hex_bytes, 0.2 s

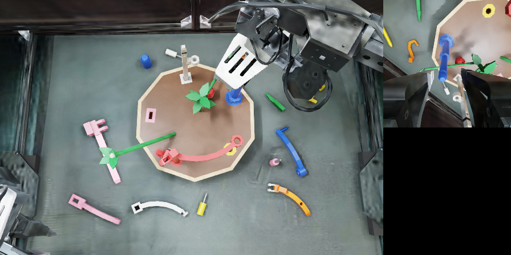R 86 514 223, -2 100 1, -67 -1 -74, 35. L -243 506 -80, 46 87 -19, 36 1 93, 24. Camera 718, -1 98 22, 100 1 0

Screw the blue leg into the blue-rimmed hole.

7FD8008448008008006E18008008008008008009D7
